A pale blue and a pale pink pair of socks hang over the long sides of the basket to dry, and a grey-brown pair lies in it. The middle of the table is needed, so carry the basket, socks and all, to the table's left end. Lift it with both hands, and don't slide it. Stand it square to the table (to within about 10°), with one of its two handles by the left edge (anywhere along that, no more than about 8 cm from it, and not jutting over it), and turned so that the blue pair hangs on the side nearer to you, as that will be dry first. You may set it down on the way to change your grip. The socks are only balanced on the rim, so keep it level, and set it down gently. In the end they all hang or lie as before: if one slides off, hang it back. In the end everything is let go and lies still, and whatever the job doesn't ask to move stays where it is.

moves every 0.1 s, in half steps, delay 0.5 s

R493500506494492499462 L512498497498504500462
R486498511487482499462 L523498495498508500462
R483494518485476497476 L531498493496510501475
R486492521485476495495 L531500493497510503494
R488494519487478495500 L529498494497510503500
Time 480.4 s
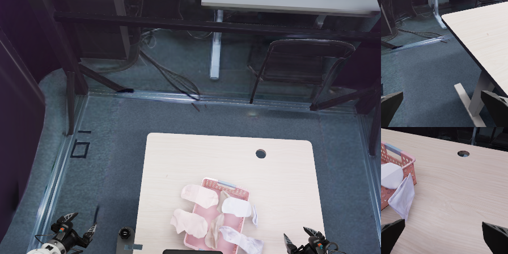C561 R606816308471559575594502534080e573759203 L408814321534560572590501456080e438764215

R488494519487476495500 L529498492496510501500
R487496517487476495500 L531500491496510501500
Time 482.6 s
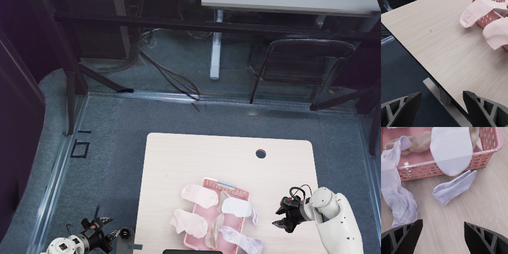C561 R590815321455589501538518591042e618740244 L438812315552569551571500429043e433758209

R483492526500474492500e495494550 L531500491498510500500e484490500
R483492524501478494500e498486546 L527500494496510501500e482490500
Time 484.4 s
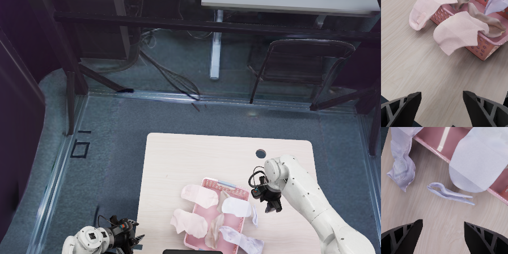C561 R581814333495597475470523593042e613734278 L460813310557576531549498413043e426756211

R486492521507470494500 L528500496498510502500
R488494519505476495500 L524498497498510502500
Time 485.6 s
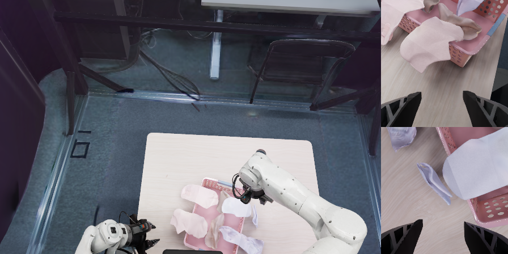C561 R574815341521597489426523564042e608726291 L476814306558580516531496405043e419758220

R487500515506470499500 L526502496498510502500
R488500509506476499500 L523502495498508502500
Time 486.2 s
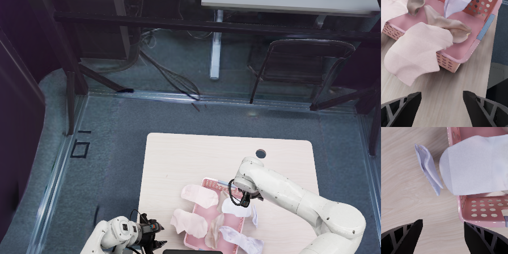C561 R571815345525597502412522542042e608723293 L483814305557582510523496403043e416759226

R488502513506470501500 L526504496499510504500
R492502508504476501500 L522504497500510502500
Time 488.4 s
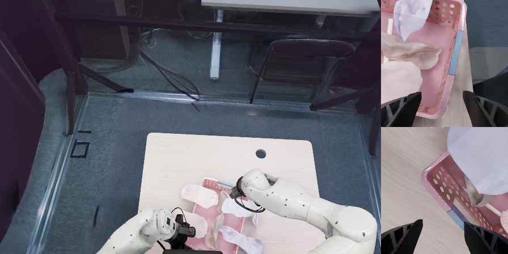C561 R558818356495595532417514446042e612717289 L508818300546588490491493401043e419767256

R495502513500476502500 L522504497501508504500
R492500512501478504500 L518504498500508502500
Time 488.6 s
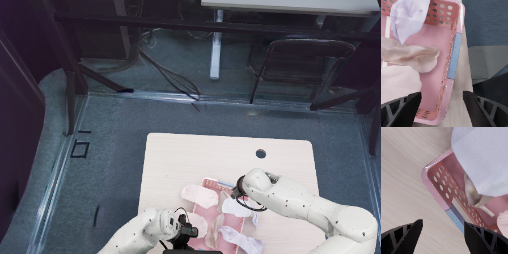C561 R557819356490595531422512439042e612716289 L510818299545589488488493401043e420768258

R494500511500480502500 L516504499500506502500e506496529
R496500511500482502500 L514504499500506502500e505494532
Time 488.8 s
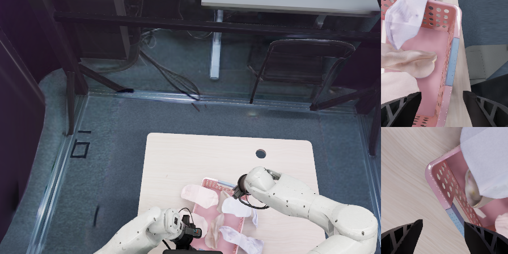C561 R557819357487595530427511433042e612715290 L512819299544589486485492401043e421768262

R494500511500484502500 L510504500501506504500
R498500509500490500500 L508504500
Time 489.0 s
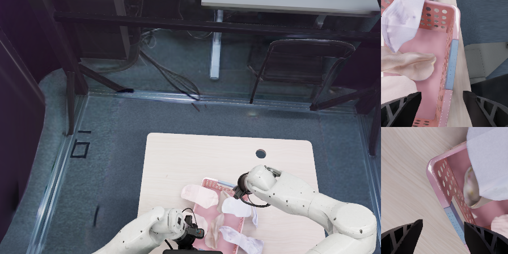C561 R556820358484595529432511428042e612715291 L513819298543589486483492402043e422768263

R497500507500490500500 L510502500500504502500
R495500505500486500500 L508504498
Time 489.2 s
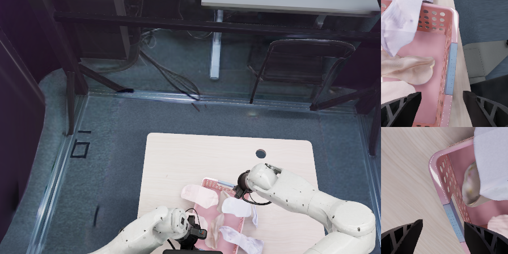C561 R555820359480594527439509421042e611714292 L516819298542590484481492402043e423769266

R497500507500488500500 L510502500500504502500
R495500507500488502500 L508504498e503494522
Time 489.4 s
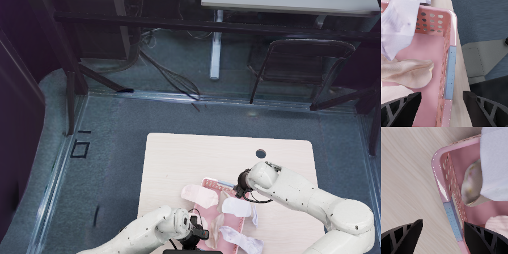C561 R555820359478594525443509418042e610713293 L517820298541590484479492403043e424768268

R497502507498488500500 L508502500500504502500e501492524
R499502506498490500500 L504504501
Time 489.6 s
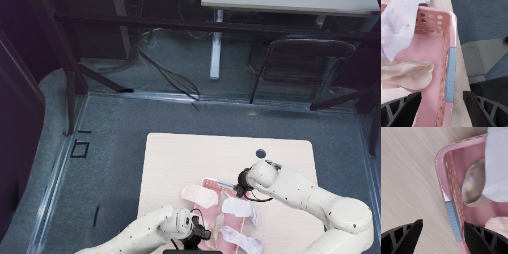C561 R554820360476594524447508415042e609713294 L518820298539590483477492403043e425768270

R496498509500490500500 L506502501
R497500505500490500500 L508504498500504500500
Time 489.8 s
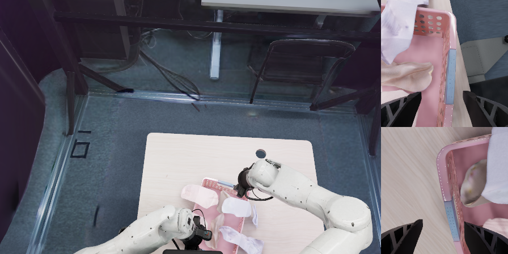C561 R554820360475594522451508413042e609712295 L519820297539591483476492403043e425768271

R497500505500490500500e495504505 L508504500
R499502504500490500500 L508502500500504502500e505494521
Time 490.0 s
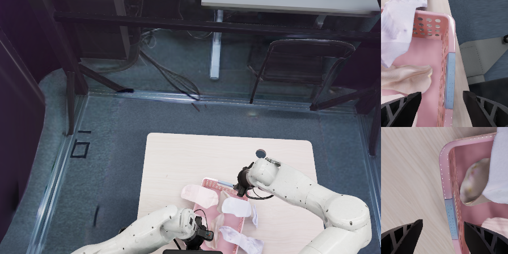C561 R554820360473594522454507411042e608712295 L520820297539590482476491403043e426768273

R495502505498490502500 L508502500e505494523
R495504505498488502500 L507502503500504502500
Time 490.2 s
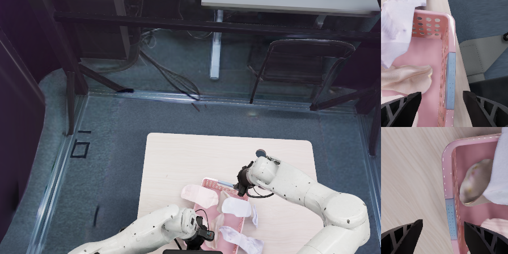C561 R553821361472594519458506410042e607712296 L520821297538591482474491404043e426768274

R497504505500490500500 L508502498
L506502499
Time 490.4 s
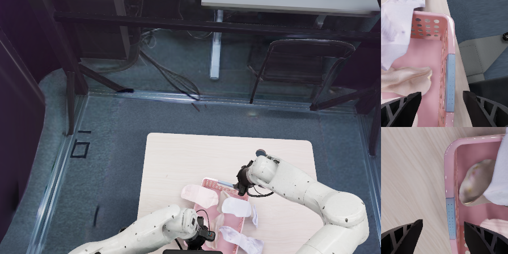C561 R553821361472594518462506408042e606712297 L521821297537591481473491404043e427768275

hold
hold
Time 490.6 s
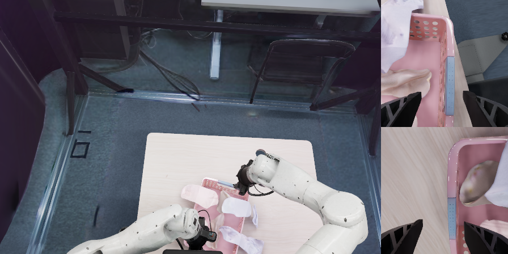C561 R553821361471594517464506407042e606712298 L522821296537591481472491404043e427768276

hold
hold
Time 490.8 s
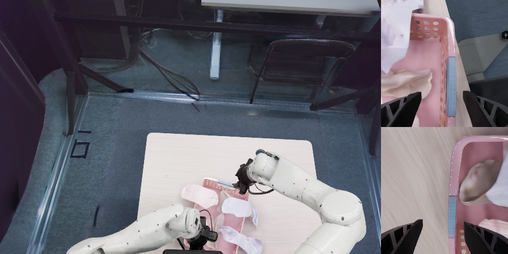C561 R552821362469594515469505405042e605712299 L523821297536591481471491405043e428767278

R493510497 L501508494
R487518495500498500500 L499516488
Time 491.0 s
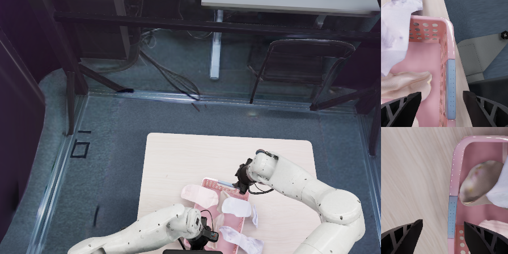C561 R552821362469594515470505405042e604712299 L523821296536591480471491405043e428767278

R479522490 L500524482
R486516493 L499518486
R487518497 L501518487
R488522501 L506522490
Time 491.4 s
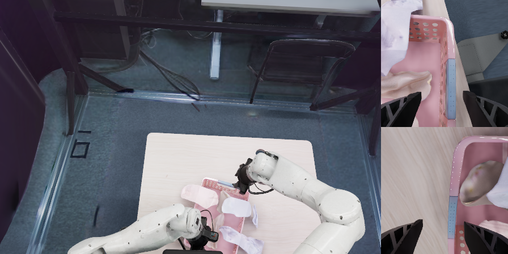C561 R552821362469594515470505405042e604713299 L523822297536591480471491405043e428767278

R484526500 L507528486
R484526500498498500500 L505526487500498502500
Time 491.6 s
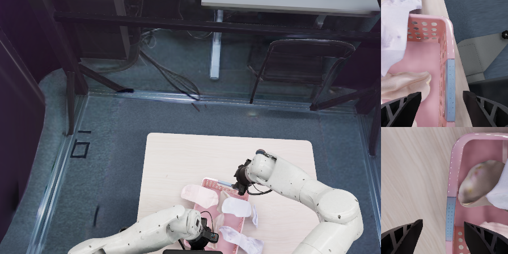C561 R551823362469594515471505405042e604713300 L523823296536591481471491405043e428768277

R484526501 L506526489
R486526503 L510528488
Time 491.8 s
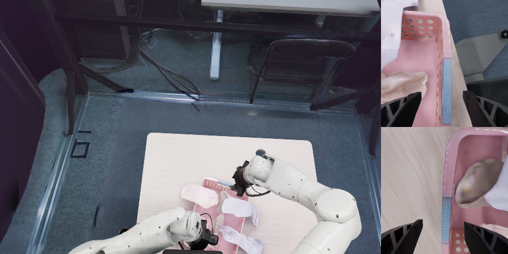C561 R550825361469594514471505404042e603715300 L523825294536591481471491405043e429768276

R490522500 L508524492
R492516502 L505516493
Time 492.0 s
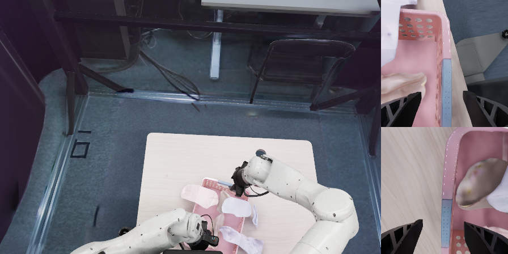C561 R549827361469594515471505405042e602716301 L524827294536591481471491405043e429769275

R492512502 L503512495
R494506501500500502460 L501508496500500500460e507506484
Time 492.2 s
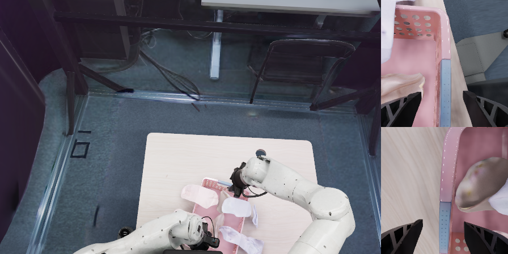C561 R548830361469594514471505404042e600718302 L525830293536592481472492404043e430770274

R496502501500500502460 L501504496498500500460e505506487
R498500502500502500472 L502500498498500498471
